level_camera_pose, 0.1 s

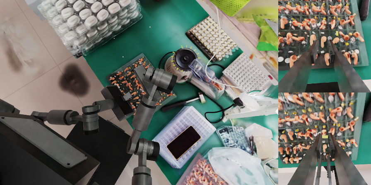R 40 820 195, 3 100 5, 49 3 -87, 13. L -30 850 159, 48 83 28, 56 -5 -83, 18. Base. Camera 903, 0 98 22, 100 0 0
R510705299503600505549503413013 L492712290548583528556495417018 B500500500

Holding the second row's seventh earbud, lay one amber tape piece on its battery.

R509706299503600505550503414010 L492713290548583528556495417018
